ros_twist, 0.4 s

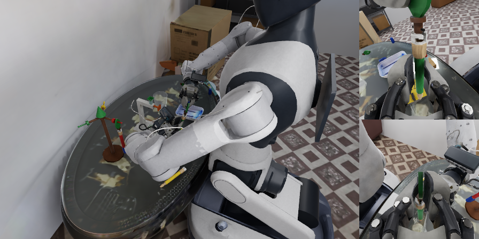R 281 -4 302, -35 92 -18, 89 39 24, 6. L 308 8 205, -39 -92 -2, -90 39 -22, 14. Camera -47 700 958, 34 -64 -69, -89 -47 0

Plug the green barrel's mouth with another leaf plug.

right_twist: {linear: {x: 0.002, y: 0.000, z: -0.012}, angular: {x: 0.00, y: 0.00, z: 0.00}}
right_gripper: {position: 0.000}
left_twist: {linear: {x: 0.000, y: -0.002, z: 0.004}, angular: {x: 0.00, y: 0.00, z: 0.00}}
left_gripper: {position: 0.000}
